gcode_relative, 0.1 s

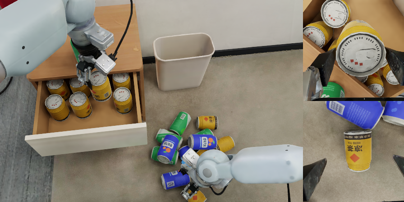R 295 -202 136, 4 4 -100, 56 -83 -1, 94. L 594 82 494, -2 -1 -100, -70 72 1, 66. Camera 86 1 1193, 50 -9 -86, -17 -98 0

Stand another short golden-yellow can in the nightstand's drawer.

T1 G91 G1 X-1.3 Y-1.0 Z-2.0 A-0.4 B0.4 C-0.2 S93.7
T2 G91 G1 X1.5 Y2.0 Z0.0 A0.2 B-0.2 C-0.4 S25.0
